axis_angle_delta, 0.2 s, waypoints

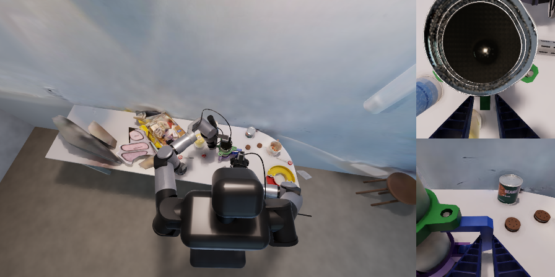R 415 -151 84, 92 -12 -38, -12 -99 2, 16. L 447 22 129, -2 -29 -96, -99 11 -1, 33. Camera -1 53 1270, 40 2 -92, 2 -100 -1

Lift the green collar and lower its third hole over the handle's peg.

right position: -0.1 0.0 -0.1; rotation: 0.40 0.45 0.80 0.3; gripper: 3.8
left position: 0.0 0.6 1.5; rotation: 0.70 0.32 -0.64 0.5; gripper: 3.4
